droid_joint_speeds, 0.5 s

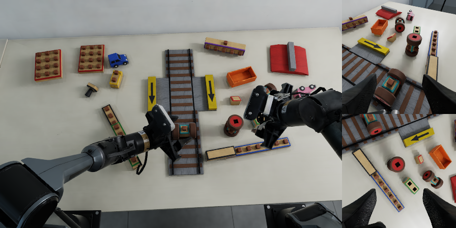R joints 17 70 -57 2 62 -50, 253 -214 210, 35 15 -93, 87 -41 26, 75. L joints -37 95 -33 44 -31 -29, 262 -1 121, 42 -76 -49, -88 -48 0, 75. Camera -25 34 827, 43 -1 -90, -3 -100 0

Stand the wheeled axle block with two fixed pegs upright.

[-0.01, -0.21, 0.10, 0.00, -0.04, 0.34, 0.24, -0.27, 0.21, -0.37, -0.88, 0.21, 0.59, 0.24]
